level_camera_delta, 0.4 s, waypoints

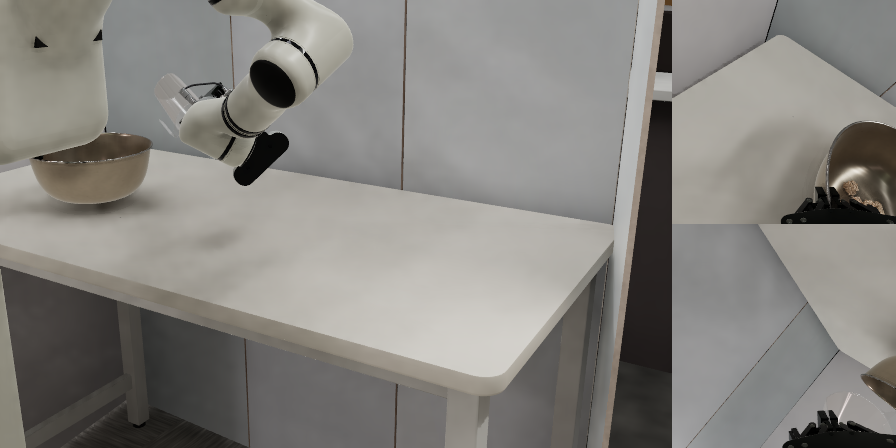R -218 237 1300, -24 4 97, -72 67 -20, 2. L -537 345 1398, 30 75 59, 94 -32 -6, 7. Camera 441, 0 32 95, 100 0 0

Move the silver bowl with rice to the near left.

R500500500500500500498 L481507505500500500493
